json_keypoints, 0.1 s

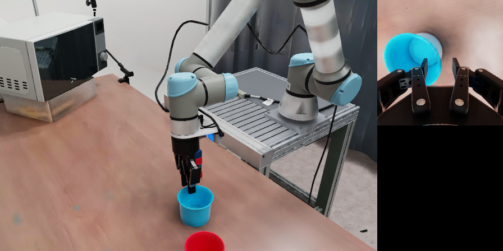R 602 95 75, 3 15 -99, -23 -96 -15, 43. Camera 1054 710 713, -51 -70 -50, -81 59 0
{"arm": {"points": [597.5, 77.0, 193.6, 608.9, 125.6, 79.9, 594.4, 64.6, 70.1]}}

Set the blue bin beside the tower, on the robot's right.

{"arm": {"points": [597.0, 77.2, 186.3, 608.3, 126.0, 72.7, 593.6, 64.8, 62.8]}}
